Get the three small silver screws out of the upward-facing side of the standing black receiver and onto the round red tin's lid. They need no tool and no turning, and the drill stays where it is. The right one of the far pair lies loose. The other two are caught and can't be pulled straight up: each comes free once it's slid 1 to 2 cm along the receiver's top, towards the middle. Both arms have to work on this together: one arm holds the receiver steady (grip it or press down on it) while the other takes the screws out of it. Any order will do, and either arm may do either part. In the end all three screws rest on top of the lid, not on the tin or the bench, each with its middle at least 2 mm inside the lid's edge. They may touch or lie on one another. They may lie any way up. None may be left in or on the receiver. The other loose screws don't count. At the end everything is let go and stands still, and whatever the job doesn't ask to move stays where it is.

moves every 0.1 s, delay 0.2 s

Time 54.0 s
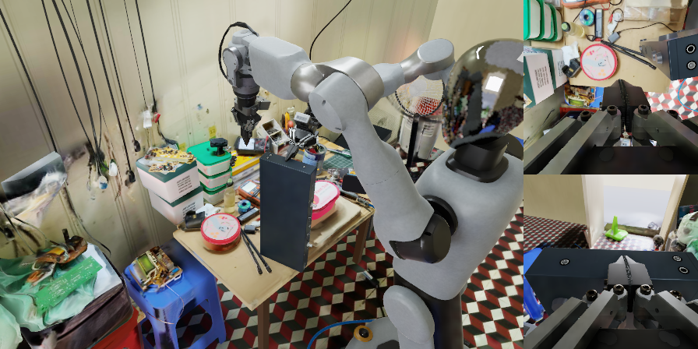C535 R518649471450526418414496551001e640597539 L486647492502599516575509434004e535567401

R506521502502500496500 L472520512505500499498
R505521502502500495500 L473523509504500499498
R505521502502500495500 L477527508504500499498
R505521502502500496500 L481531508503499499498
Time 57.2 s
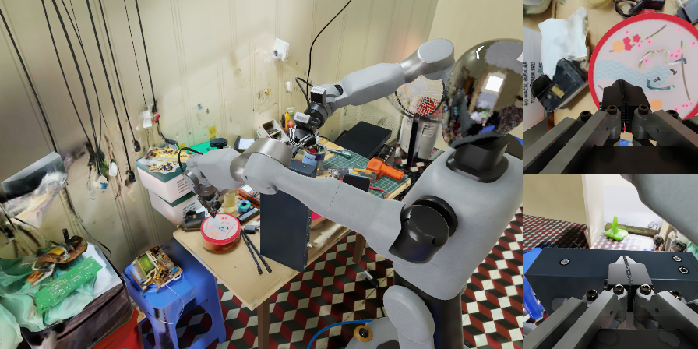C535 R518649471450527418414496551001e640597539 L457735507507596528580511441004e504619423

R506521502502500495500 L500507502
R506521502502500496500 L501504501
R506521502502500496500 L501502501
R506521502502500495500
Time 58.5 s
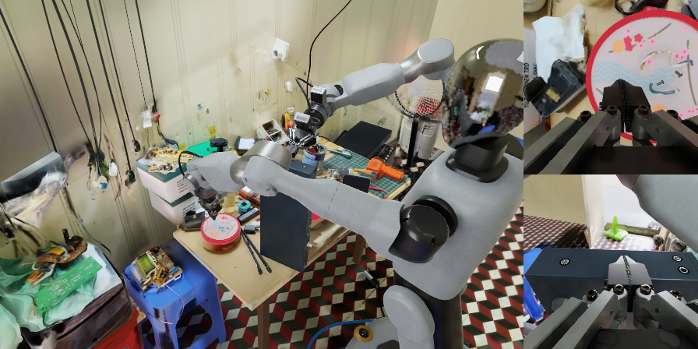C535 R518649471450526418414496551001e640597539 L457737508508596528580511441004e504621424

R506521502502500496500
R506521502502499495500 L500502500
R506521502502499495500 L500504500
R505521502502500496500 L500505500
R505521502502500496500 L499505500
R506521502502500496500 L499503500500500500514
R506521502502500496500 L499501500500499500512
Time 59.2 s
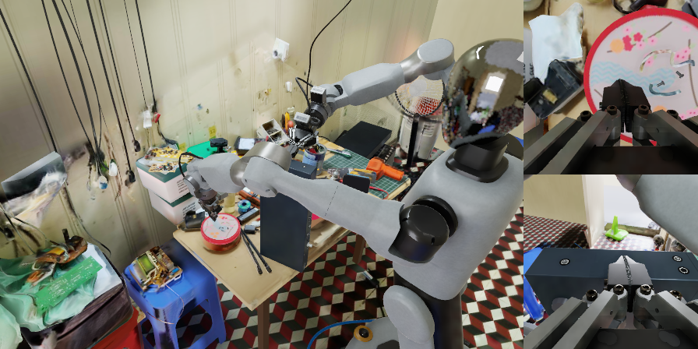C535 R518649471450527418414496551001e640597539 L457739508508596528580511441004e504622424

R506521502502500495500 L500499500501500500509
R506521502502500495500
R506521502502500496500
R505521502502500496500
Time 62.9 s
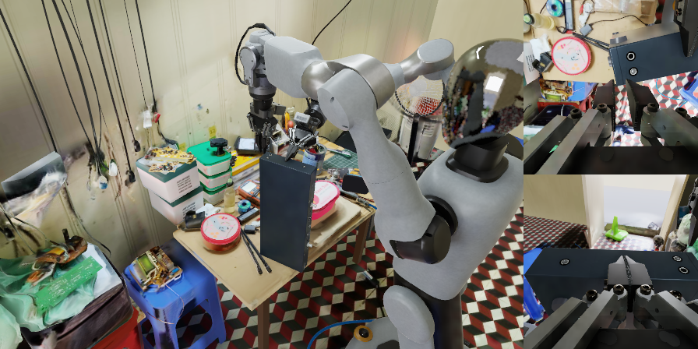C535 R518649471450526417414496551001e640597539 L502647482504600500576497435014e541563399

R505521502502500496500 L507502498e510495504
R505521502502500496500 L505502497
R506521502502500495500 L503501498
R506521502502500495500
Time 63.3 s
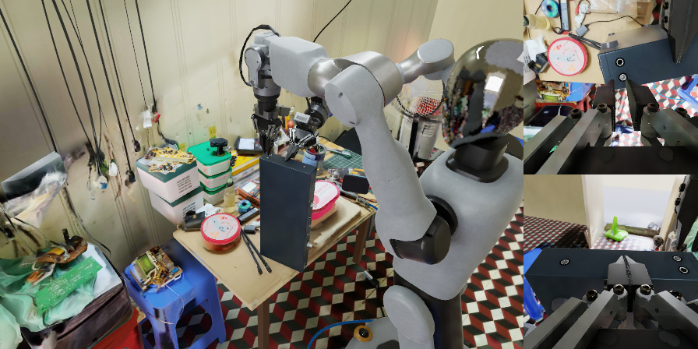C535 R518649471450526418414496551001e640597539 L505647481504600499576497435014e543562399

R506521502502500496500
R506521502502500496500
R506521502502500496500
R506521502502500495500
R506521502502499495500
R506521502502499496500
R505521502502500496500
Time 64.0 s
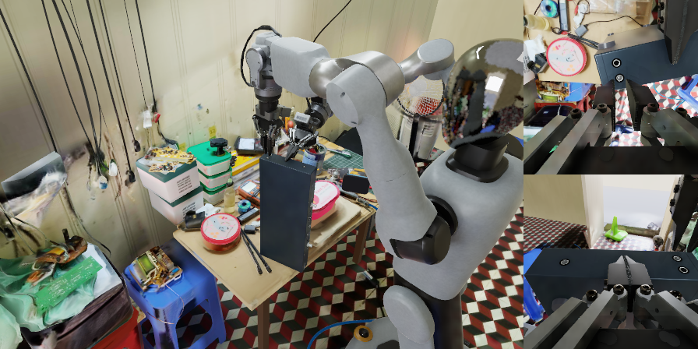C535 R518649471450526418414496551001e640597539 L506648481504600499576496435014e544562399

R505521502502500496500
R506521502502500495500
R506521502502500495500 L500503500
R506521502502500496500 L501505501
R506521502502500496500 L502505500
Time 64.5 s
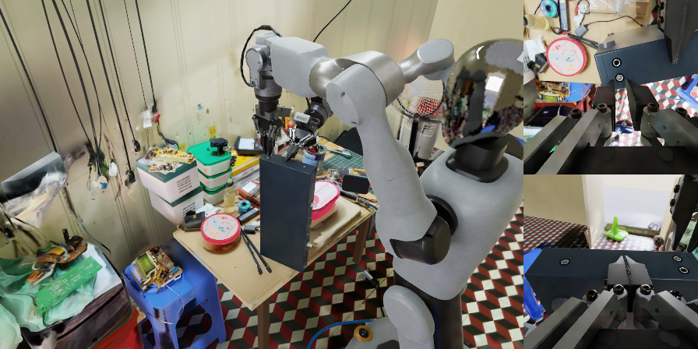C535 R518649471450526417414496551001e640597539 L506648481504600500576497435014e544562399

R506521502503500496500 L501504500
R505521502503500495500 L501503500
R506521502502500495500 L500503500
R506521502502500496500 L500503500
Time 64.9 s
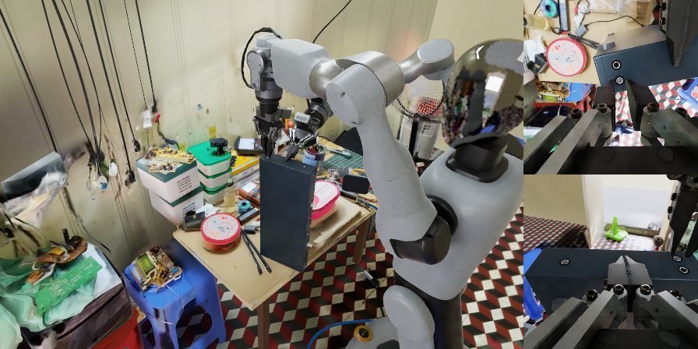C535 R518649471450526418414496551001e640597539 L506649481504600500576497435014e544562399

R505521502502500496500 L500503500
R506521502502500496500 L500503500e502499504
R506521502502500495500 L501503500e502499504
R506521502502500495500 L500503500
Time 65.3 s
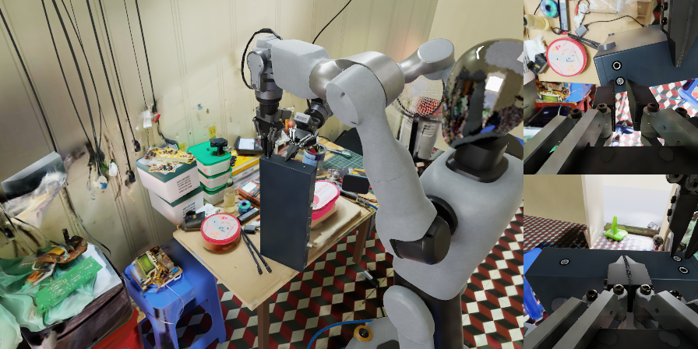C535 R518649471450527418414496551001e640597539 L506650481504600500576497435014e544562399

R506521502502500496500 L500502500
R505521502502500496500 L500503500
R506521502502499495500 L500500500
R506521502502499495500
R505521502502500496500
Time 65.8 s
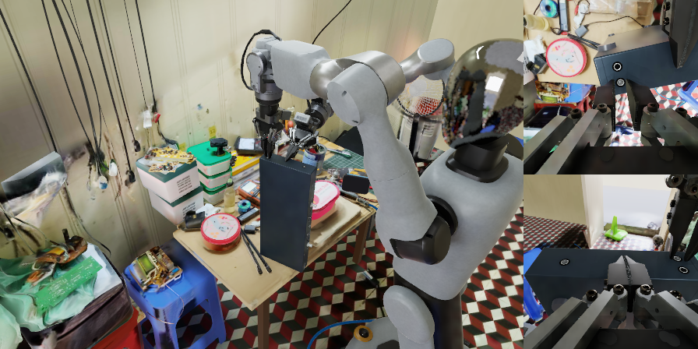C535 R518649471450527418414496551001e640597539 L506650481504600500576497435014e544562399

R505521502502500496500
R506521502502500496500
R506521502502500496500
R506521502502500496500 L500501500
R506521502502500495500 L500501500500500500486
R506521502502500495500 L500501500500500500486
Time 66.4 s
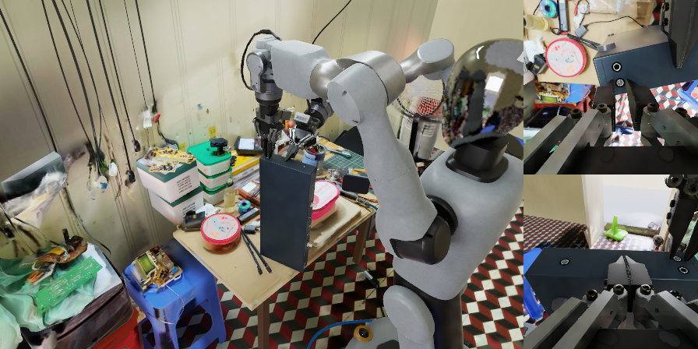C535 R518649471450527418414496551001e640597539 L506650481504600500576497435014e544562399

R506521502502500496500 L500501500500500500493
R506521502502500496500
R506521502502500495500
R506521502502500495500
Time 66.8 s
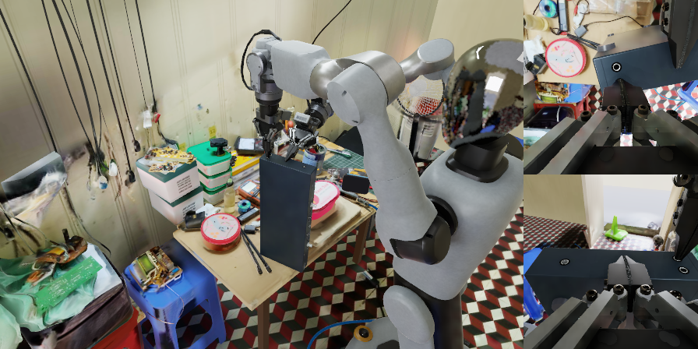C535 R518649471450526418414496551001e640597539 L506650481504600500576497435003e545561399

R506521502502500496500 L501500499
R506521502502500496500 L503500498
R506521502502499495500 L505500497
R506521502502499495500 L507500496
R505521503502500496500 L509500495
R505521503502500496500 L510500494
R505521503502500496500 L511500494
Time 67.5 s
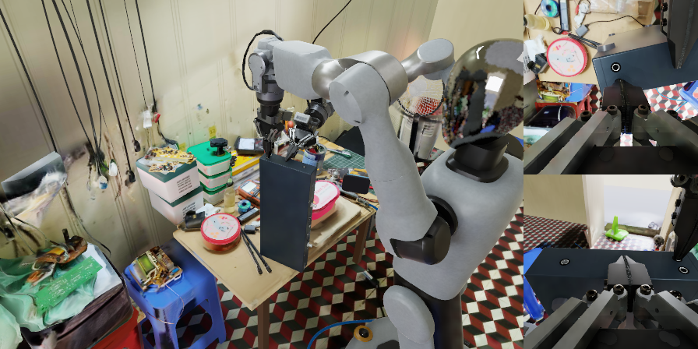C535 R518649471450527417414496551001e640597539 L506650480503600500576498435003e545561398

R505521503502500495500 L512501495
R506521503502500495500 L507499497
R506521503502500495500 L504497498
R506521503502500496500 L502494499
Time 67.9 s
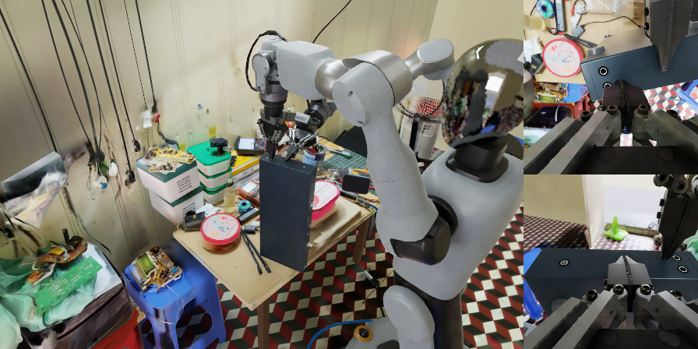C535 R518649471450526417414496551001e640597539 L509650479503600500576497435003e546560397

R506521503502500496500 L502491500
R506521503502500496500 L500487501502500502498
R506521503502500496500 L500485501503500504498
R506521503502500495500 L501490501502500503498
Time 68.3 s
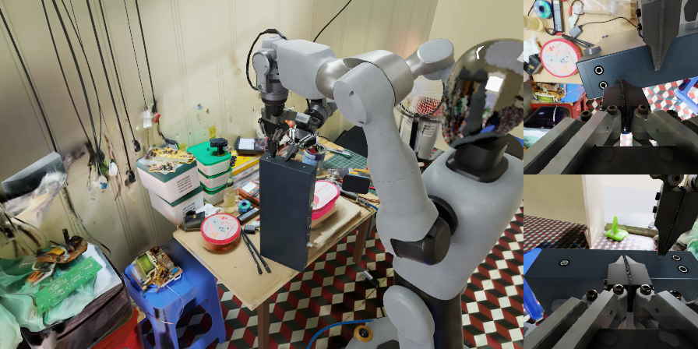C535 R518649471450526417414496551001e640597539 L510648478504600500576497435003e547560396

R506521502502500495500 L501496500
R506521503502500496500
R506521503502500496500
R506521503502500496500
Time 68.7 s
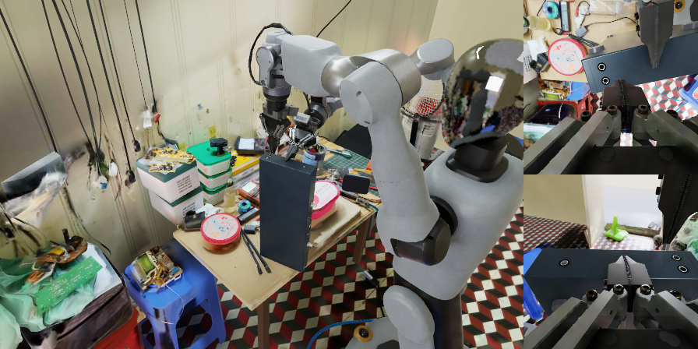C535 R517649471450526417414496551001e640597539 L510645479501600502576500435003e547560394

R506521503502500495500
R506521502502500495500
R506521503502500496500
R506521503502500496500 L487498503503500500498
R506521503502500496500 L473498506505500500498
R506521503502500496500 L463500507507500499498
R506521503502500495500 L462503507507499499498
R506521502502500495500 L462503507507499500498
R506521503502500496500 L475502505504499500498
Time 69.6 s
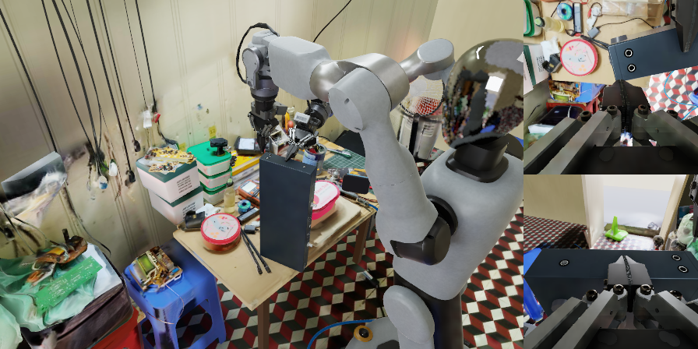C535 R517649471450526418414496551001e640597539 L498645481502599510576505435003e543562393

R506521503502500496500 L476506505504499499498
R506521502502500496500 L471511507506500499498
R506521503502500495500 L465516507506499499498
R506521503502500495500 L476511504504499499498
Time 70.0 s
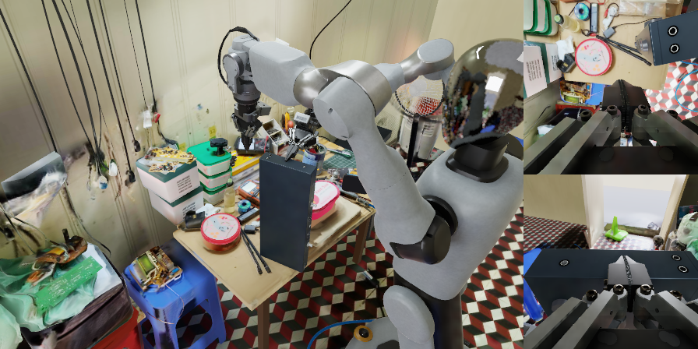C535 R517649471450526418414496551001e640597539 L487647484502598517576510435003e536566393

R506521503502500496500 L480515504503499499498
R506521503502500496500 L477522505504499500498
R506521503502500496500 L475529505504499499498
R506521503502500495500 L484521502
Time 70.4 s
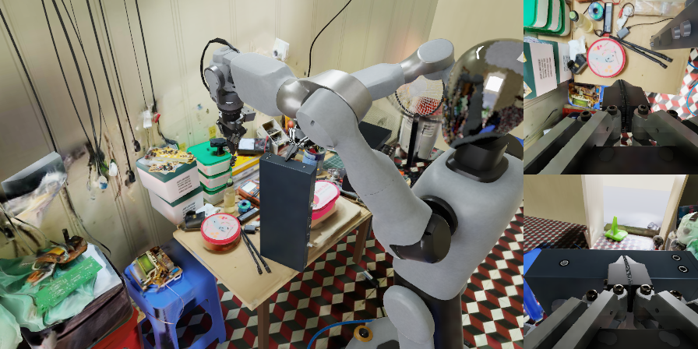C535 R517649471450526418414496551001e640597539 L477654487502597523576514437003e530570394

R506521502502499495500 L487522503
R506521503502500496500 L487528505502499499498
R505521503502500496500 L486537504
R506521502502500496500 L492526501
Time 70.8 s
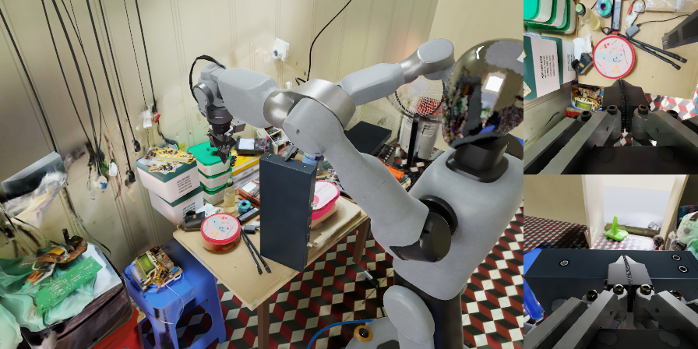C535 R518649471450526417414496551001e640597539 L471663489503596526577515438003e525575395

R506521503502500496500 L495526502500499499498
R506521503502500495500 L493530503
R506521503502500495500 L495540502500499498498
R506521503502500496500 L497528500
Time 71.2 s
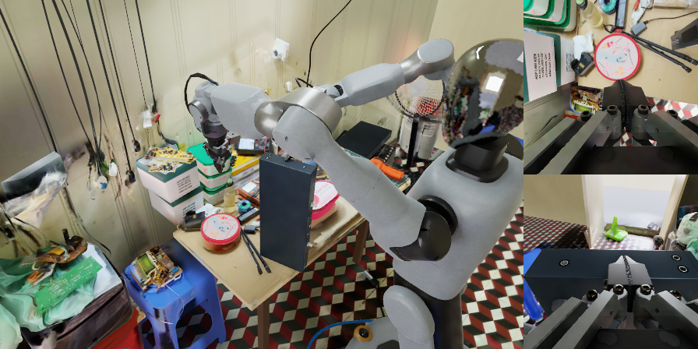C535 R517649471450526418414496551001e640597539 L468673490503596527578515439003e521579397

R506521503502500496500 L496527500
R506521503502500496500 L495531503501499499498
R506521502502500496500 L495539502e485520504
R506521502502500495500 L497527501
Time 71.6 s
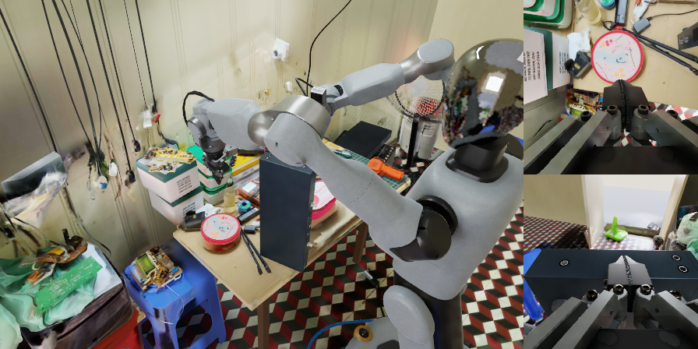C535 R517649471450526418414496551001e640597539 L466684491504596528578514440003e517583399

R506521503502499495500 L498526502
R506521503503499496500 L495530504501499499498
R505521502502500496500 L495539502
R505521502502500496500 L496527501
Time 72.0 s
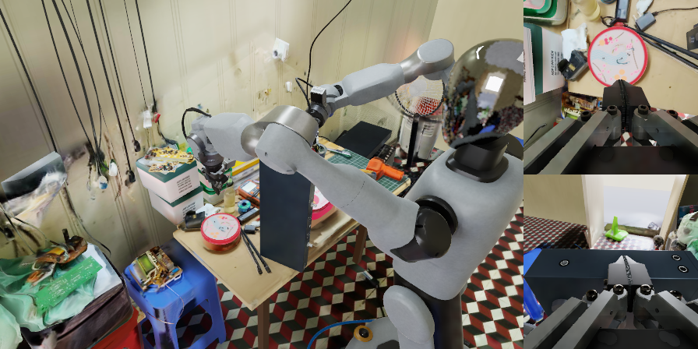C535 R518649471450526417414496551001e640597539 L465698492505596528579514440003e512590402

R506521502502500496500 L496525502500499499498
R506521502502500495500 L494530504
R506521502502500495500 L495539503500498499498
R506521503502500496500 L497527502
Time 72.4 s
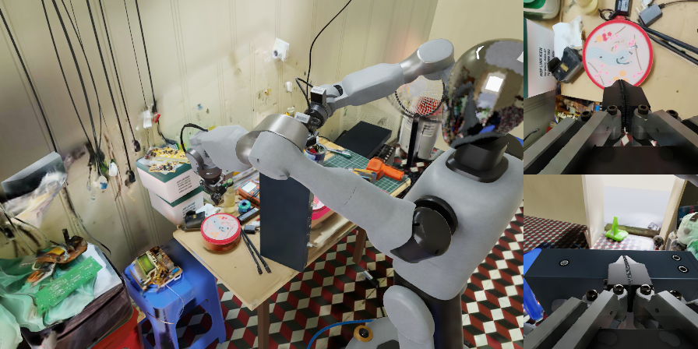C535 R518649471450526417414496551001e640597539 L463710493505596528580513441003e509596405

R506521503502500496500 L497524503
R506521502502500495500 L495528505501499499498e491522506
R506521503502500495500 L496533503e490525507
R506521503503500496500 L495527501
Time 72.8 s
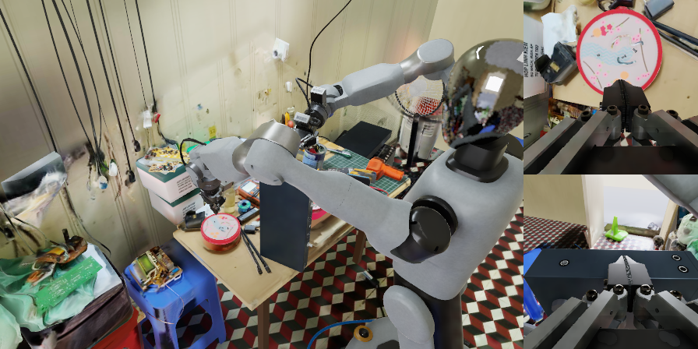C535 R518649471450526417414496551001e640597539 L462722495506596528581512442003e506603409

R506521503503500496500 L495520502
R506521503502500495500 L496517502
R506521503502500495500 L498515501
R506521503502500495500 L497511501
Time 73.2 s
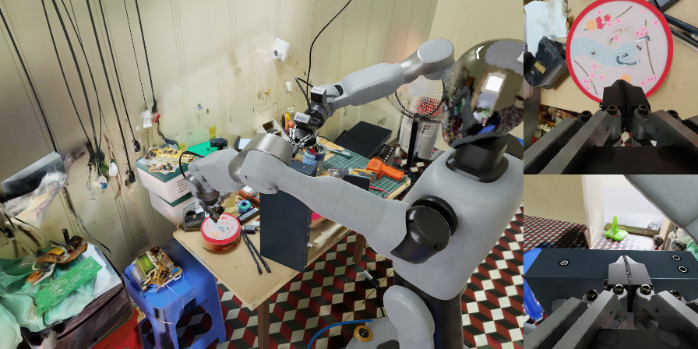C535 R517649471450526418414496551001e640597539 L460731495506596528581512443003e504609411

R506521503502500496500 L498509501500499499498
R506521503502500496500 L498508502
R506521503502500496500 L499508501
R506521503502500496500 L499508501
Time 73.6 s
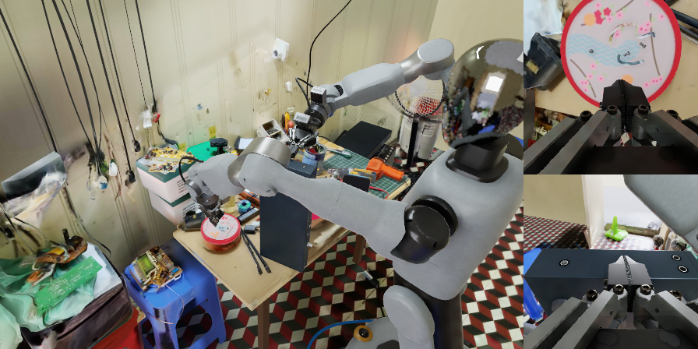C535 R517649471450526418414496551001e640597539 L459734496506596528582511443003e503612413

R506521502502500495500 L499508501
R506521502502500495500 L499505501
R506521503502500496500 L500502501
R506521503502500496500
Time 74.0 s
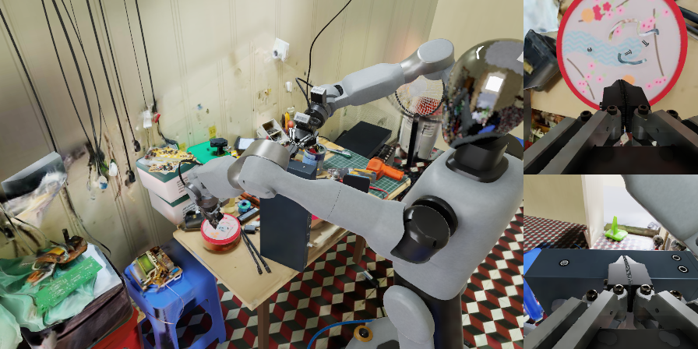C535 R517649471450526418414496551001e640597539 L459737496507596528582511443003e503614414

R506521503502500495500
R506521503502500495500
R506521503502500496500
R506521503502500496500
R506521503502500496500
R506521503502500496500
R506521502502499495500
R506521502502499495500 L500503500
R505521503502500496500 L500505499
R505521502502500496500 L500506499
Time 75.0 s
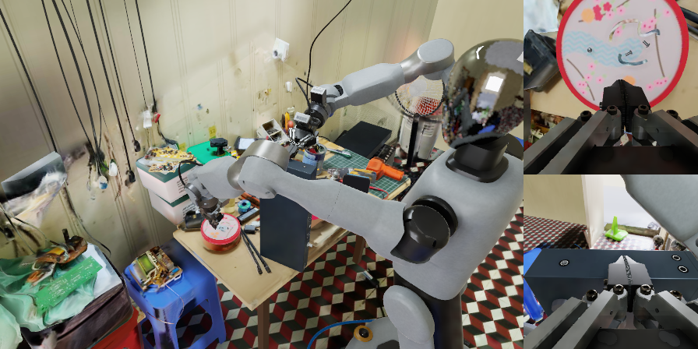C535 R518649471450527417414496551001e640597539 L459738496507596529582511443003e503615414

R506521502502500496500 L500506499
R506521503502500495500 L500504499500500500514
R506521503502500495500 L500501499500500500512
R506521503502500496500 L500500500500500500509
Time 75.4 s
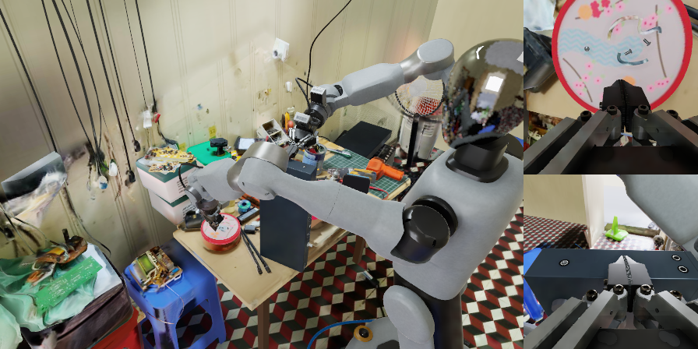C535 R517649471450526417414496551001e640597539 L459740496507596529582511443005e502616414

R506521503502500496500
R506521503502500496500
R506521503502500496500
R506521502502500495500
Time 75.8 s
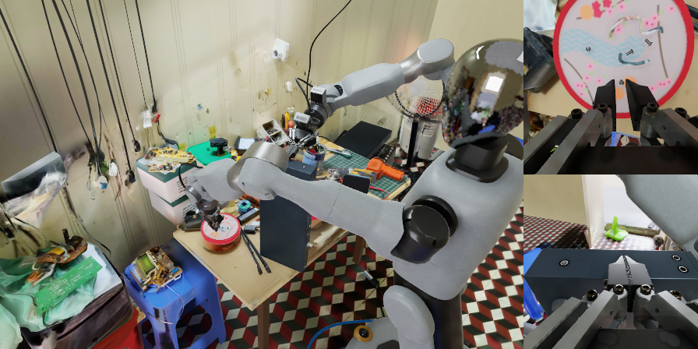C535 R518649471450526417414496551001e640597539 L459740496507596529582511444014e503614414

R506521503502500495500 L501486498
R506521503502500496500 L502472498
R506521503502500496500 L504454497500503501500
R506521503502500496500 L508446494499504502500
R506521503502500495500 L511443492499505502500
R506521502502500495500 L513443492499506502500
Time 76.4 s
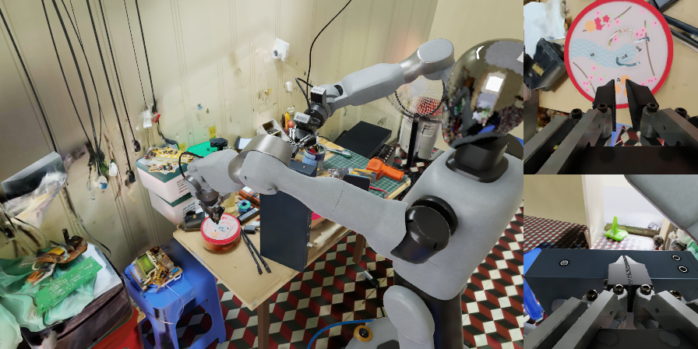C535 R517649471450526418414496551001e640597539 L461724495507596528580511441014e505606409

R506521503502500496500 L513444490499505502500e511471474
R506521503502500496500 L513443491500505502500e511474474
R506521503502500496500 L514443493500505502500
R506521503502500496500 L513442494500506502500
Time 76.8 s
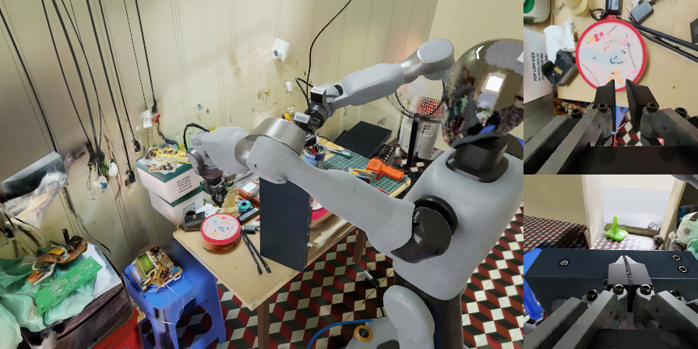C535 R517649471450526418414496551001e640597539 L466702491507596526575512435014e510593401

R506521502502500495500 L512442493499505502500
R506521502502500495500 L511442493499505502500
R506521503502500496500 L513442493500505503500e515482482
R506521503502500496500 L514443493500505503500e515484482
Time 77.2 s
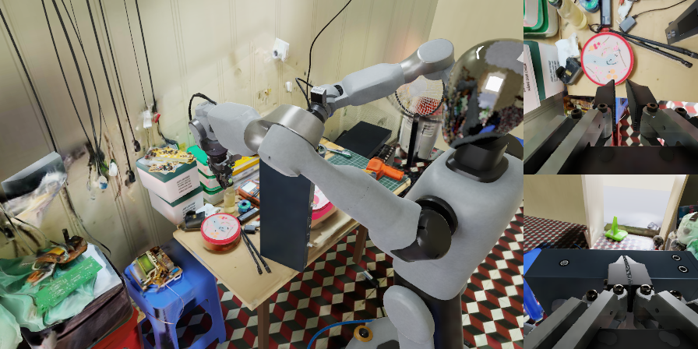C535 R517649471450526418414496551001e640597539 L472679488507597523569512429014e516584394

R506521503502500496500 L520445492499505502500
R506521503502500495500 L524447490498505502500
R506521502502500495500 L532453489497504502500
R506521503502500496500 L539459487495503502500
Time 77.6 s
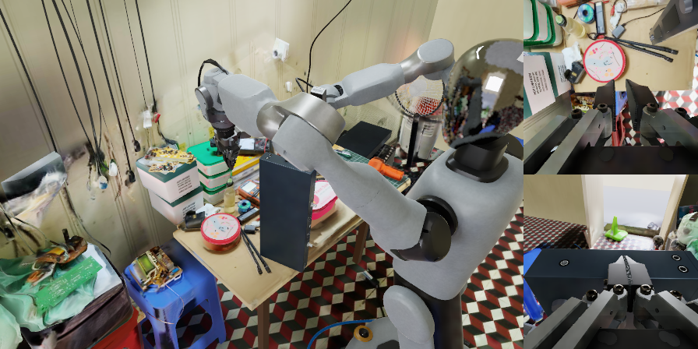C535 R517649471450526418414496551001e640597539 L480657484506598521564512424014e523576388

R506521503502500496500 L540474488495503501500
R506521503502500496500 L536485490496502501500
R506521503502500496500 L535492489495501501500e526482497
R506521502502499495500 L524494493497501501500e523484501
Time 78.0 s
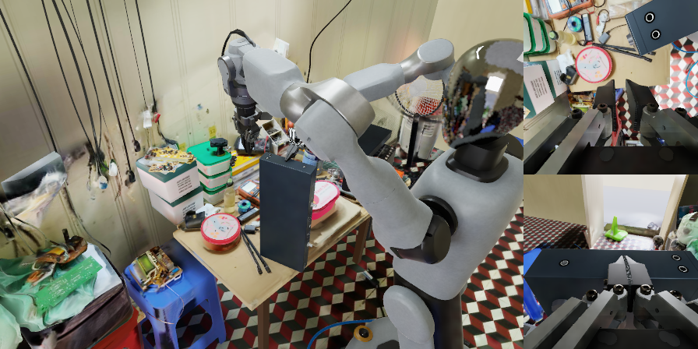C535 R517649471450526418414496551001e640597539 L495646479505599515561508421014e532569385

R506521502502499495500 L522498492497500501500
R505521503502500496500 L527502490495499500500
R505521502502500496500 L536502490494500500500
R506521502502500496500 L525501494497500501500
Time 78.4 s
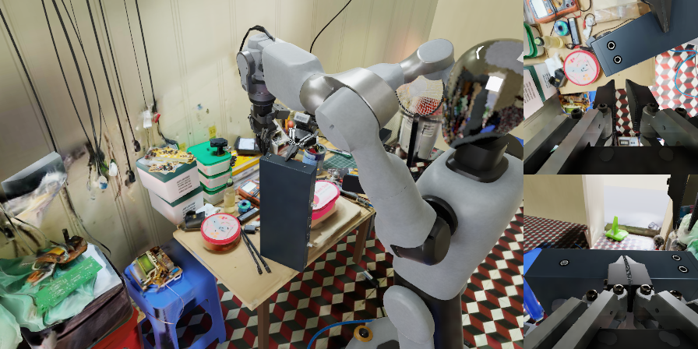C535 R518649471450526417414496551001e640597539 L506645476505599509561504421014e539564384

R506521502502500496500 L524501493497500501500e520490500
R506521503502500495500 L529501492496500500500e524488501
R506521503502500495500 L529501491496500501500
R506521503502500496500 L523502492496499501500
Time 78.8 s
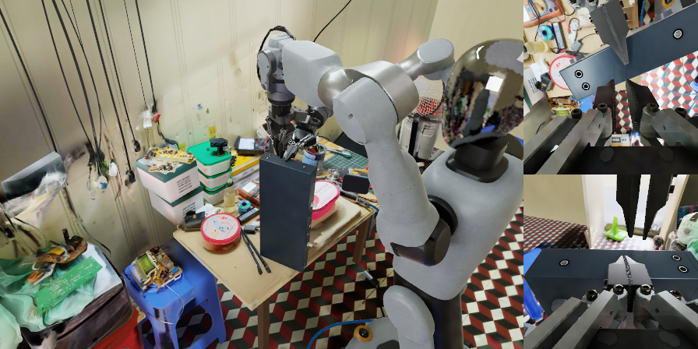C535 R517649471450526417414496551001e640597539 L518645473505600503561500421014e546561384

R506521503502500496500 L519502494
R506521503502500495500 L516503495
R506521503502500495500 L513503496
R506521503502500496500 L511502497499500500500
